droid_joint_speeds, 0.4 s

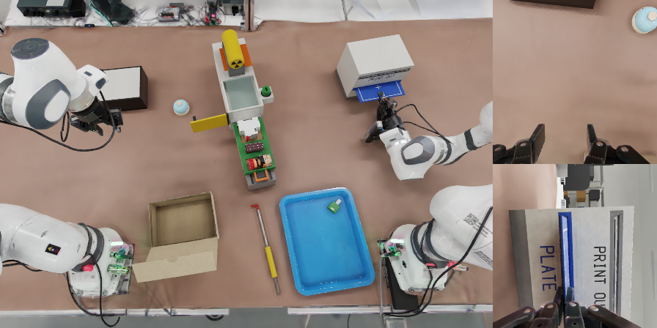R joints -46 47 30 -147 149 91 67, 564 -502 76, 99 13 1, -1 0 100, 3. L joints -21 -35 6 -157 4 123 -30, 333 445 252, 0 0 -100, 22 -98 0, 46. Camera -86 18 1053, 35 1 -94, -1 -100 -1

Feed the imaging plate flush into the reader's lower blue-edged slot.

[-0.05, 0.07, 0.09, 0.11, 0.01, 0.10, -0.04, 1.00, 0.00, 0.00, 0.00, 0.00, 0.00, 0.00, 0.00, 0.45]
